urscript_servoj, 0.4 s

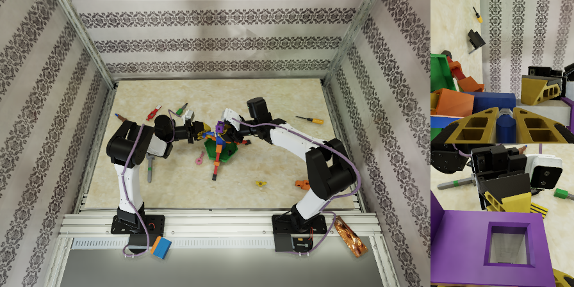R joints 26 94 59 -7 -41 -31, 325 -21 168, 19 84 -50, 97 -23 -1, 22. L joints -14 119 44 74 66 -90, 350 42 139, 13 -99 -1, 1 -1 100, 12. Camera -173 -11 966, 49 2 -87, 0 -100 -2
servoj([0.4602, 1.6388, 1.0282, -0.1269, -0.7229, -0.5423]) # right
rq_move(195) # right
servoj([-0.2494, 2.0762, 0.7766, 1.2919, 1.1480, -1.5691]) # left
rq_move(221) # left

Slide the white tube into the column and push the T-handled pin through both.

rq_move(255) # right
servoj([-0.2708, 2.0902, 0.7801, 1.3248, 1.1260, -1.5827]) # left
rq_move(255) # left
